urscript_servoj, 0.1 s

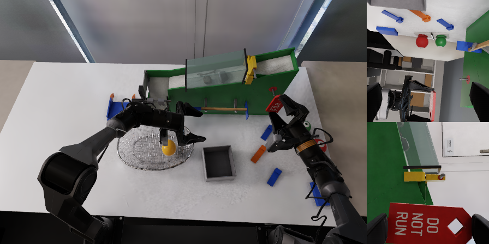R joints -15 77 -31 -54 -54 -50, 372 -258 286, 91 41 -3, 4 -1 100, 86. L joints -23 103 -67 -80 57 -76, 329 -18 212, 6 -90 -44, 99 12 -10, 95. Camera 3 0 875, 46 5 -89, 6 -100 -2
servoj([-0.2546, 1.3425, -0.5460, -0.9453, -0.9458, -0.8653]) # right
rq_move(35) # right
servoj([-0.4028, 1.8059, -1.1753, -1.4014, 0.9937, -1.3197]) # left
rq_move(12) # left

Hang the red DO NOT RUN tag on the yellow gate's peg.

servoj([-0.1380, 1.3829, -0.5589, -0.8549, -0.9468, -0.9644]) # right
rq_move(63) # right
